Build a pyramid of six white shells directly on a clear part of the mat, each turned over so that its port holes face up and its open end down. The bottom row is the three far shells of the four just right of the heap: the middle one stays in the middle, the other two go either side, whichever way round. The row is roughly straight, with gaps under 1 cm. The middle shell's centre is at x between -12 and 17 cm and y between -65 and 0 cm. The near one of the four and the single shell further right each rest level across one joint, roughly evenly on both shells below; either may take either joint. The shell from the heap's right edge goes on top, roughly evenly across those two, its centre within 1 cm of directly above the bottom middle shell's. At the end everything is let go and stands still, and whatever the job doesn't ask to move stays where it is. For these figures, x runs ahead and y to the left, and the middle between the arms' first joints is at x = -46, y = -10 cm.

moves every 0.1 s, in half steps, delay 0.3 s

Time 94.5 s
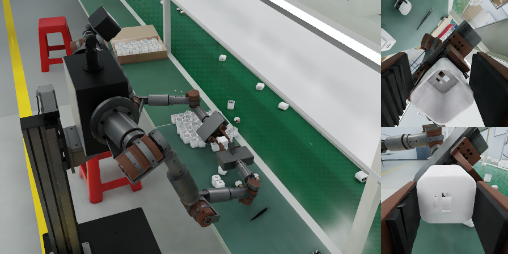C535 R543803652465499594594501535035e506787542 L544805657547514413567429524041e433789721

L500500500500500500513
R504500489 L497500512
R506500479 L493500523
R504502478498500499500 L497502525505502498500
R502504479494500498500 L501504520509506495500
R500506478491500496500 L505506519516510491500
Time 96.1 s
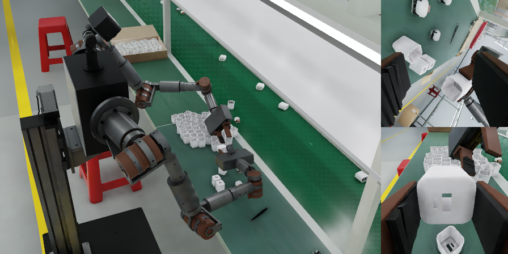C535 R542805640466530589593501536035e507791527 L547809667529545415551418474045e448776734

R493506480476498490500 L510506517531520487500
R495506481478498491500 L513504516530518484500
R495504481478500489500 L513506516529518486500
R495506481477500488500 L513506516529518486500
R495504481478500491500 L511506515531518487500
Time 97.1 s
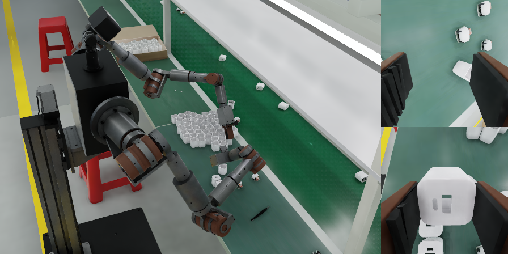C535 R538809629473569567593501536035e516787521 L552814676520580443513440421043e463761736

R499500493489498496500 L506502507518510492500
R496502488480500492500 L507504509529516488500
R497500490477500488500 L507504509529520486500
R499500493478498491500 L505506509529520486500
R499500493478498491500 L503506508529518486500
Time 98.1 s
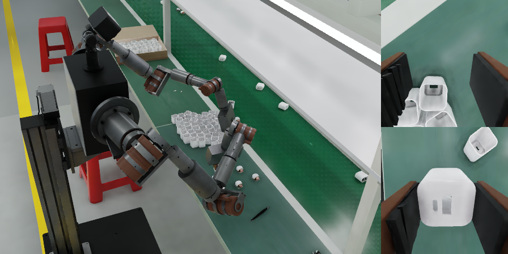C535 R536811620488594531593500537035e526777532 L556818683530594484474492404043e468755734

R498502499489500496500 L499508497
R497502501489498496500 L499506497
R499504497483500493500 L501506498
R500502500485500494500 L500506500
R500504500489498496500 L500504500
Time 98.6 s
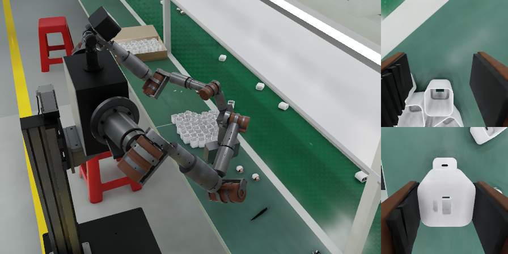C535 R536813619494599513593501537035e527773540 L557819683532594489470499405043e467758731

R500504500494500498500 L500504500e494512489
L500506500e492514488
R500504500 L499506497
R500506500 L500504500
R500506500 L500504500
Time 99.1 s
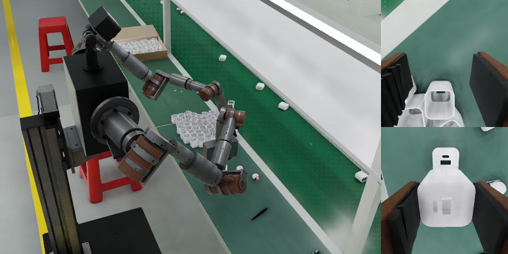C535 R536814618498600503593501537035e528770545 L557821683532594489470500405043e466759730

R500504500 L498506499
R498504499 L500506500
R498504499 L500504500
R500506500 L500504500
R500506500 L500506500
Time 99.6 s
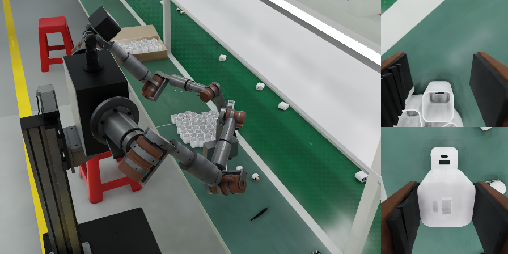C535 R536814618498600503593501537035e528770545 L557822683532594489470499405043e466760729

R500504500 L500506500
R500504500 L500504500
hold
hold
hold
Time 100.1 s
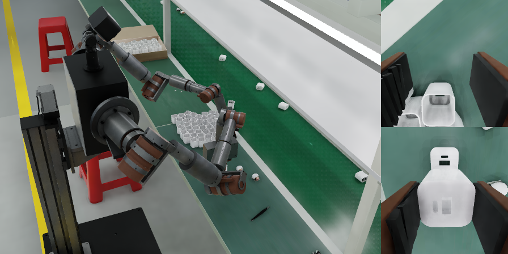C535 R536815618498600503593501537035e527771545 L557823683532594489470499405043e466760729

hold
R501504498 L500512500
R499508497 L499522502
R499510497501500498500 L497524501
R501510498503502497500 L500524500
R501510498 L496522500
R501510498502500501500 L493520501
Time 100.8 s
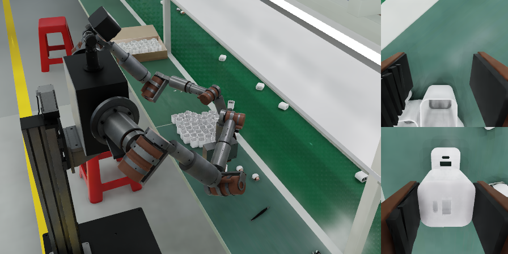C535 R536817618498600503593500537035e527771544 L557826684532594489470499405043e465761728

R500514500 L485512505
R499520497 L475506507
R498516499 L473506509
R500512500 L475506509
R500506500500500500515 L484504507500500500487e486516503
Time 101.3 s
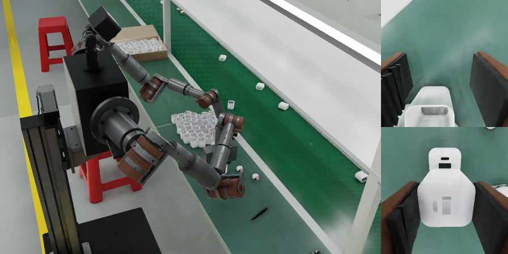C535 R536820618499600506593499537035e526773542 L555831683532594488470499405043e463764728

R500502500500500500515 L497502503500500500487e493510495
R500500500500500500505 L501500498500500500495
hold
hold
hold
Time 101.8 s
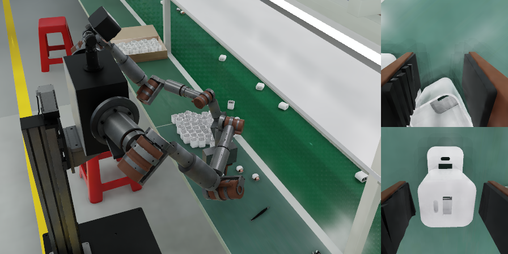C535 R536822618499600506593499537050e525774542 L550832686532594489470500405030e459768731

hold
R500488500 L500488500
R500476500 L500476500
R502476501 L500474500
R502480501 L500474500
R499486502504502500500 L501474496497500501500
R499492502508502501500 L501476492494500500500
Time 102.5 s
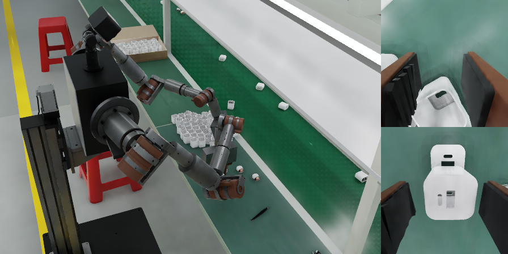C535 R535820618499600505593499537050e526773542 L550829685532594489469500405029e460767731

R502494501511502504500 L502480486489498500500
R500496500514502503500 L499486480487496501500
R500498500517502505500 L499488476482496501500
R500498500521502506500 L500490474477494504500
R501498498523504507500 L499490476473494502500
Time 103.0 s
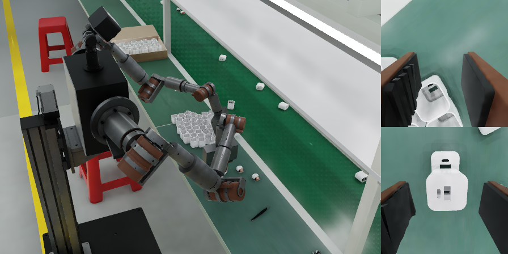C535 R536816618497599512593498536050e526774539 L551822682532593484470494405029e460766732

R501498498525504508500 L501490477473494502500
R501498498525504508500 L501492477473494502500
R501498498523504507500 L500490474473494502500
R501498498523502507500 L499492476475494503500
R501498498523502507500 L499490476473494502500
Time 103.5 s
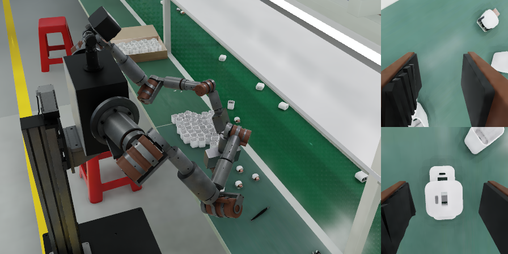C535 R536815619492594534594496533050e523780528 L551819675532588464475471407029e458768732

R501500498523504507500 L499490476473494502500
R501500498523504507500 L499492476475494503500
R501500498523504507500 L499492476473494504500
R500500500523504507500 L499490476473494502500
R501500498523502507500 L499490476473494502500
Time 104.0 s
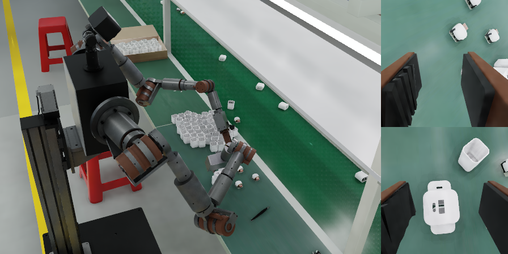C535 R536814620487582555596495529050e517786516 L551816669533577445482448416029e454772732

R501498498523502507500 L499490476473494502500
R502498501525504508500 L501490477475494503500
R502500501525504508500 L500490474474494505500
R500500500522502509500 L500490474473494504500
R504498501523504507500 L500490474471494501500
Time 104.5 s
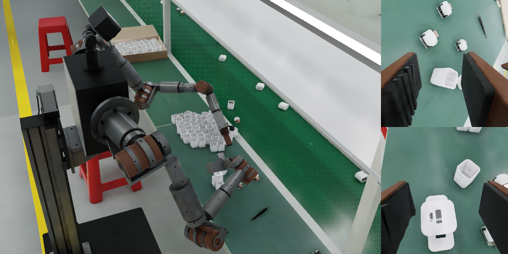C535 R536812621485568572596494526050e510791507 L551813663535563430487430430029e450776730

R504498501523504507500 L499490476473494502500
R502498501524502510500 L499490476473494504500
R505496504525504508500 L500490474473494504500
R505496504523504507500 L499490476473494502500
R505492504525502508500 L501488477473494502500
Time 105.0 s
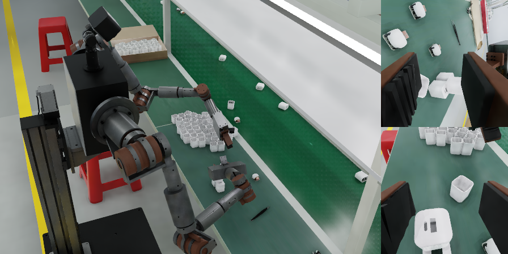C535 R538811621483546587597495522050e499794503 L551810655538542418492413452029e446780725

R509492506523504507500 L501488477475494503500
R505496504513502505500 L499492487487496501500
R509492506515502506500 L499492487484496502500e496504500
R518484509523504507500 L500488478475494503500e497504492
R519482512523502507500 L500486478475496503500
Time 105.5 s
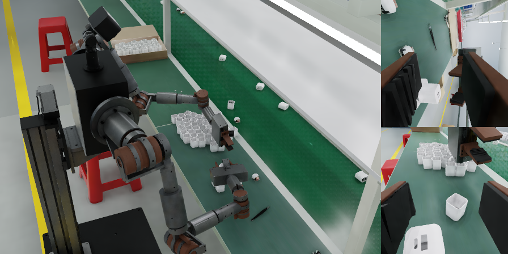C535 R540809623483526595598497518050e492797505 L551807649542523412496404473029e444783719

R519482512519502506500 L500486478478496502500
R522482511516502504500 L501484477482496501500
R520482510514502503500 L501486477486496503500
R521482513508502501500 L501486477491498501500e497502501
R521484513504502501500 L499484476e499500508
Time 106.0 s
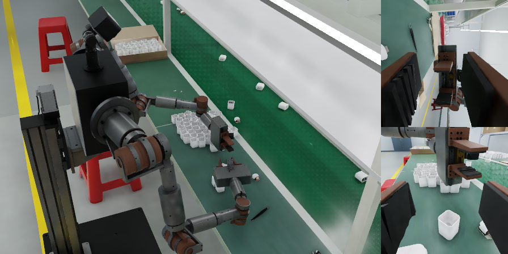C535 R544805625484506599599500516050e490798512 L551803644546505411499400493029e442784715

R512490507 L497492486
hold
hold
hold
L494504509499500502513
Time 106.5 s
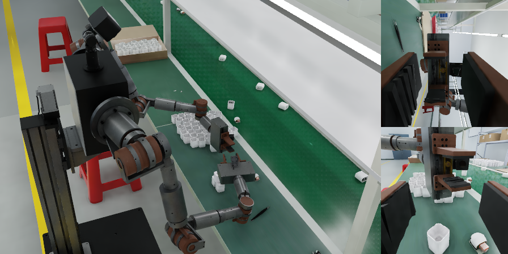C535 R548802627485500599599500515050e492797516 L551800638547500412500400500029e442785713

L488508519501500503513
L487508523507500503500
L487510523512500503500
L487510523514502503500e491500548
L487510523516502504500e495496554
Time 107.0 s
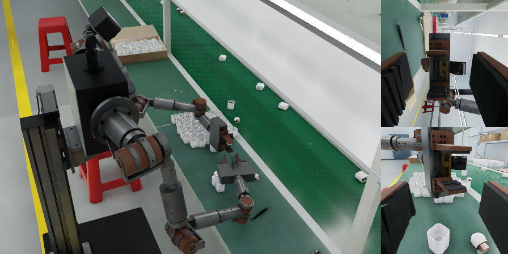C535 R548802627485500599599500515050e492797516 L550800640547500412500400500042e441786714

L487512523519502506500
L485512522521504506500
L485510522522504504500
L487510523522502504500
L487510523521502506500
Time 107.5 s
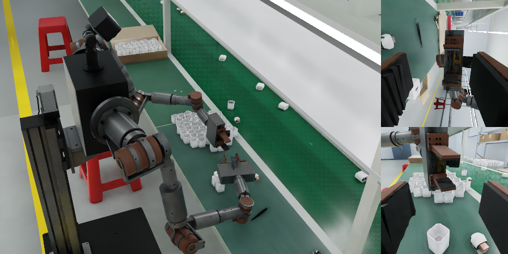C535 R548802627485500599599500515050e492797516 L546803647545517412506401484042e438786727

L487510523522502504500
L487508523520502504500
L487508523520504504500
L488510523522502504500
L488508523522502504500
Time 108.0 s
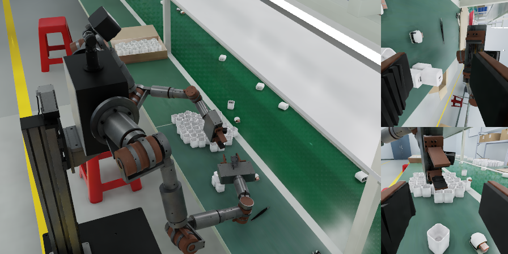C535 R548802627485500599599500515050e492797516 L543806652542535416510406466042e438783736

L487508523521502506500
L488508523520502504500
L488508523520502504500
L488508523522500504500
L488506523523502503500
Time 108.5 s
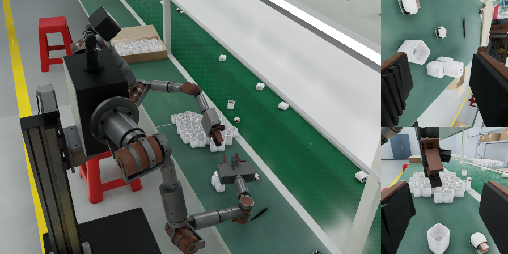C535 R548802627485500599599500515050e492797516 L539808659537555425514417446042e441779743

L487508523520502504500
L489508522520502504500
L489508522520502504500
L488506523520500504500
L488506523522500504500
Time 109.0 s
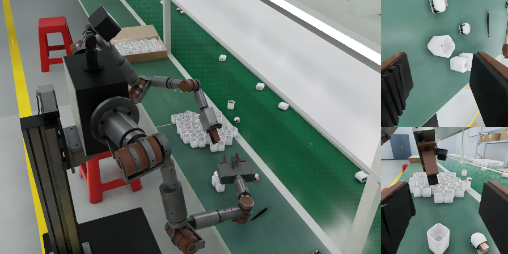C535 R548802627485500599599500515050e492797516 L535811664534569436516429432042e443775746

L489506522522502504500
L489508522520502504500
L488508523520500504500
L487506523523500503500
L487506521521502502500
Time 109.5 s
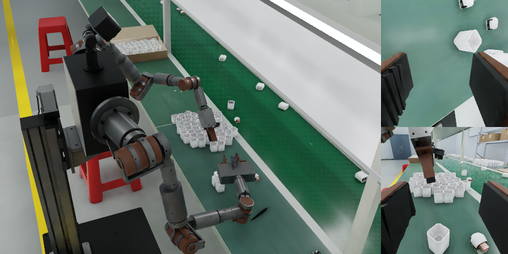C535 R548802627485500599599500515050e492797516 L532813671529583452518446417042e448771748

L488508519518502503500
L493504512512500503500e506504485
L496502511514500503500e506506479
L493504512518500503500
L495502507510500502500
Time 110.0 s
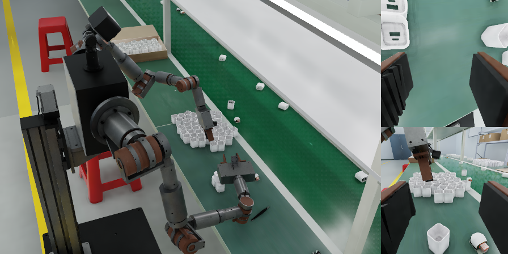C535 R548802627485500599599500515050e492797516 L528815677527591468518462409042e451768748

L498502506512500503500
L496504509520500504500e513504467
L495502507521500502500e512508460
L495502502518500503500
L495504507518500503500
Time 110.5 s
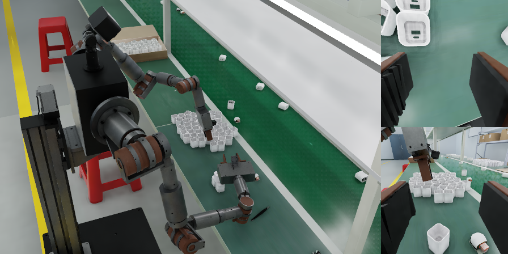C535 R548802627485500599599500515050e492797516 L527816681524596483520478404042e454768743

L498506506518500503500e506510464
L499508504512500503500e499518461
L498508499506498500500
L498506499
L500504500502500501500
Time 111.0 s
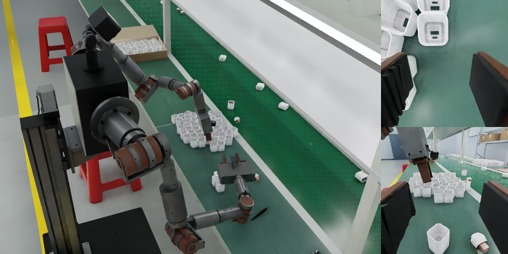C535 R548802627485500599599500515050e492797516 L526817683521598500520496402042e457769735

L499506502504500501500e492516477
L500506500e488520476
L498506495
L498506499
L500506500
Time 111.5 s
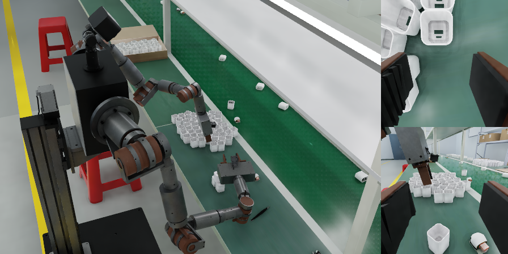C535 R548802627485500599599500515050e492797516 L526819684520598504521500402042e456771730

L500504500
L500504500e491514486
L500506500e487516484
L499506497
L500504500
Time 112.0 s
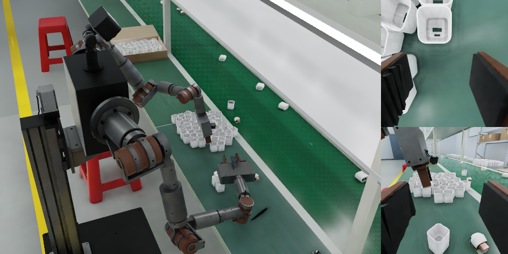C535 R548802627485500599599500515050e492797516 L525820683520598504521500402042e455772729

L500504500
L500504500
L500506500
L500506500e493510491
Le493508491
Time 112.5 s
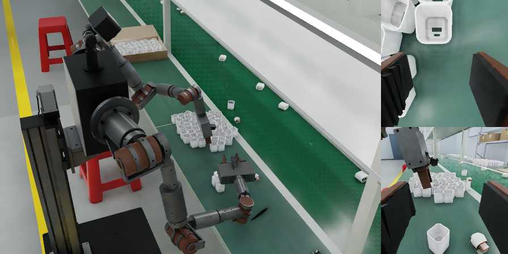C535 R548802627485500599599500515050e492797516 L525822683520598504521500402042e454774727

hold
hold
hold
L497508501
L497518501
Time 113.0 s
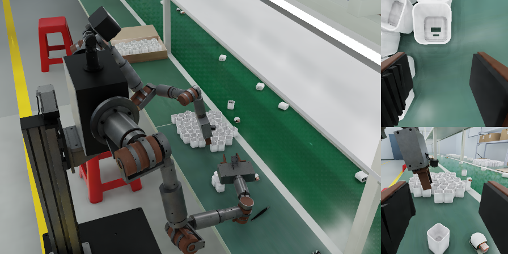C535 R548802627485500599599500515050e492797516 L526823683520598504521500402042e453775726

L496520500
L495520502
L497522503
L496522505
L498524510
L499526513e486512498
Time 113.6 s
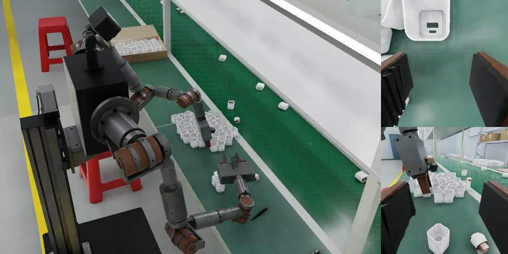C535 R548802627485500599599500515050e492797516 L525826682521598503521499402042e451777725

L509514510e494506493
L519504506
L522502504
L522502504
L516500504
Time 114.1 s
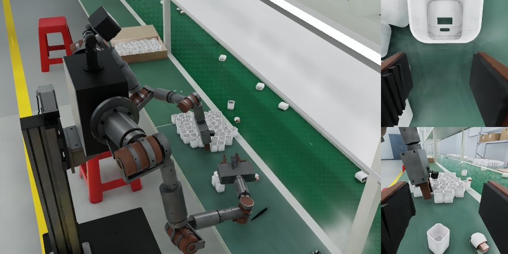C535 R548802627485500599599500515050e492797516 L525833686520598504521500402042e449779726

L510500502
L504500500500500500487
L500500500500500500487
L500500500500500500495
L500500500500500500495
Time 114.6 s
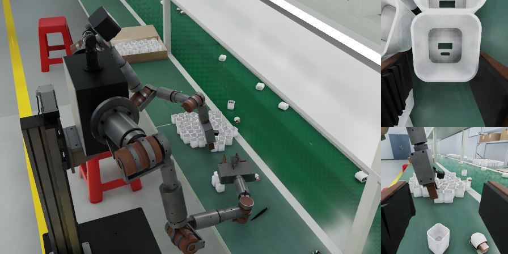C535 R548802627485500599599500515050e492797516 L530833687520598505521500402042e452777725

L500500500500500500495
L497496492500500500505
L492490482
L490494477
L490498477
L490500477
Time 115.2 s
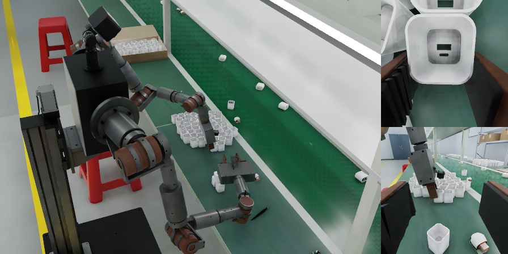C535 R548802627485500599599500515050e492797516 L530833686520598505521500402035e452777725

L490500477
L490502477
L492504477
L494506487
L497508492
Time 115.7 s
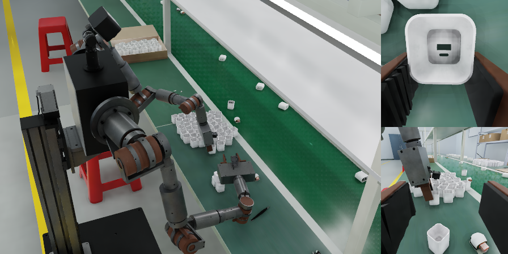C535 R548802627485500599599500515050e492797516 L527832680520598504521500402035e452778721

L497504497500498500514
L498500499500500500513
hold
hold
hold
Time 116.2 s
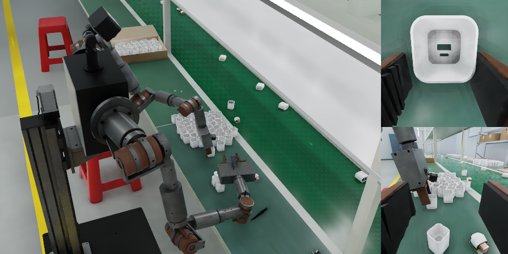C535 R548802627485500599599500515050e492797516 L526833677520598504521500402046e451778719

hold
L500488500
L501476498
L503472499
L500472500
L500474500
L502482501
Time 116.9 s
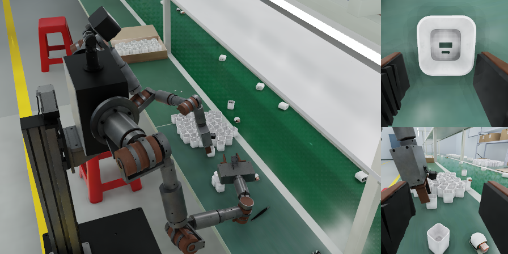C535 R548802627485500599599500515050e492797516 L525831677520598505521501402048e451778719

L506484502500510500500
L509482504500518500500
L516486509500526500500
L520494510500534500500
L521496513501536498500
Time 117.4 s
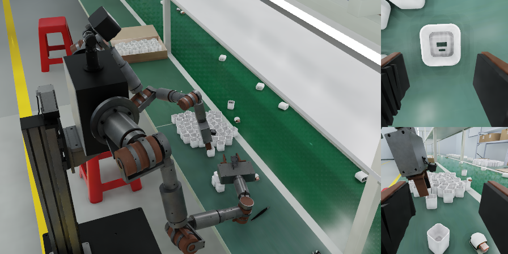C535 R548802627485500599599500515050e492797516 L526824676520598503515500401048e454776720

L521496513501536498500
L519498512500536500500
L521498513500538500500
L521498513500538500500
L520496515502536501500e512482513
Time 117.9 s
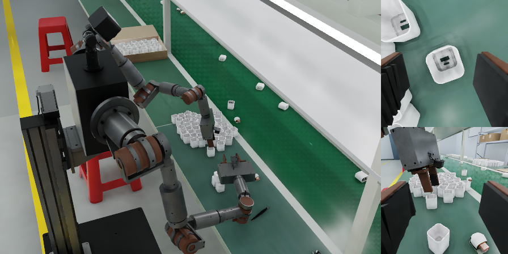C535 R548802627485500599599500515050e492797516 L531822678521598495482499402048e457771727

L521496513502536501500e512484509
L520496510500534500500
L512498507500520500500
L510498506500522500500
L512498507500534500500
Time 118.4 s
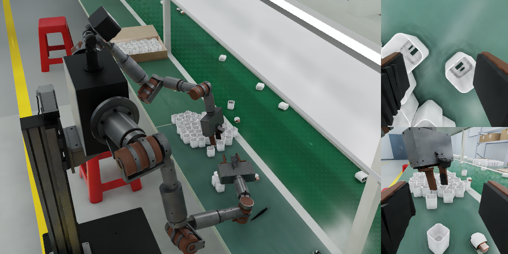C535 R548802627486500599599500514050e492797516 L536822681518598489447500415048e461766731

L513498510500536500500
L512498507500536500500
L507498505501520498500
L507498505500518500500
L509500506500528500500
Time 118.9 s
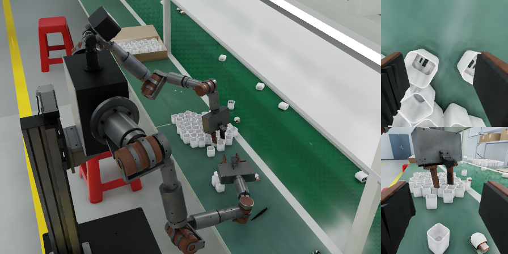C535 R548802627486500599599500514050e492797516 L539821682514598484427499431048e464761734

L509498506500522500500
L507498503500522500500
L507500503500526500500
L507500505500522500500e508492490
L507500503500526500500e508492490
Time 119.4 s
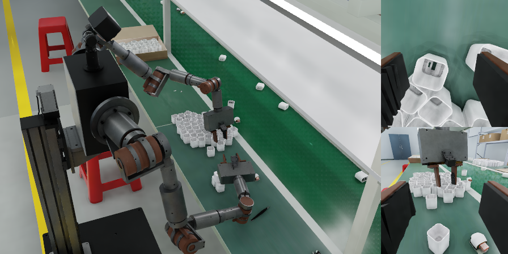C535 R548802627486500599599500514050e492797516 L542821684510598481412500452048e467756735

L504502500500530500500
L504500501500516500500
L502502501500508500500
L502502501500510500500
L502504501500508500500
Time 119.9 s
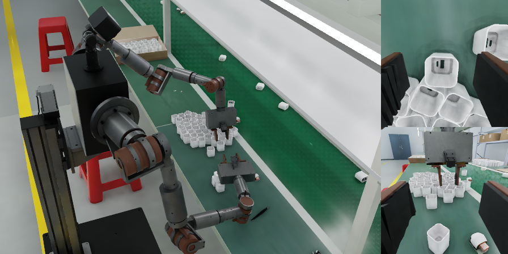C535 R548802627486500599599500514050e492797516 L543822685505598480403500474048e469753733

L502504501
L500504500
L502504501
L500504500
L500504500
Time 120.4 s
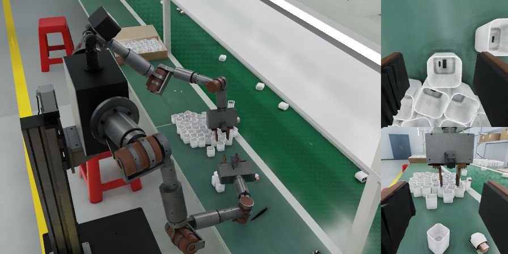C535 R548802627486500599599500514050e492797516 L544822686504598479402500480048e470752733

L500504500
L500504500
L500506500
L500504500
hold
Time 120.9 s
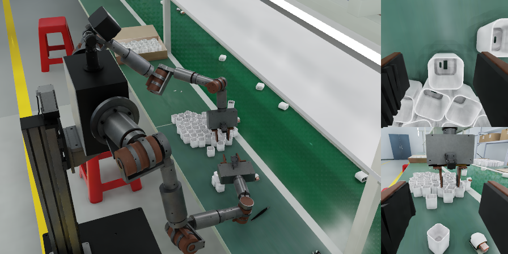C535 R548802627486500599599500514050e492797516 L544823686504598479402500480048e470752732

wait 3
L499508497
L495516496500498500500
L496522499
L498526499
L501524498
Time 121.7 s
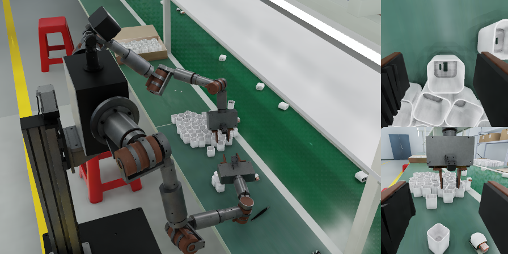C535 R548802627486500599599500514050e492797516 L544825685504598479402500480048e470753732

L498526499
L498516499500498500482
L500504500500498500482
L500500500500500500493
L500500500500500500494
